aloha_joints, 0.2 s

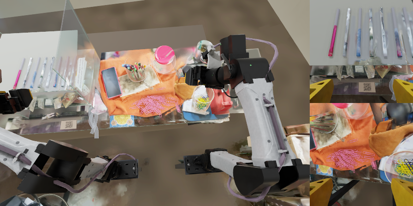R joints 0 76 80 -69 -18 9, 296 -156 258, 41 32 -85, 0 -94 -35, 70. L joints 63 91 104 -76 40 54, 249 468 328, 73 2 -68, 1 -100 -3, 69. Camera -9 23 798, 38 -2 -93, -7 -100 -1
[1.103, 1.596, 1.814, -1.326, 0.700, 0.935, 0.73, 0.001, 1.328, 1.405, -1.203, -0.315, 0.154, 0.74]

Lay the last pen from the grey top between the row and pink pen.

[1.133, 1.579, 1.759, -1.328, 0.734, 0.970, 0.75, 0.001, 1.328, 1.405, -1.203, -0.315, 0.154, 0.74]
